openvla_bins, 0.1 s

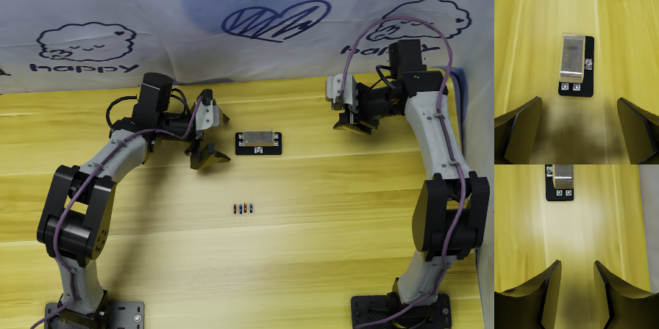R 183 -96 1289, -77 11 63, 2 -98 21, 35. L -46 -55 1339, 92 7 38, 5 95 -30, 85. Camera 1338, 0 -25 -97

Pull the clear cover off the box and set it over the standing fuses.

128 128 128 129 128 127 106 128 129 129 128 127 128 251
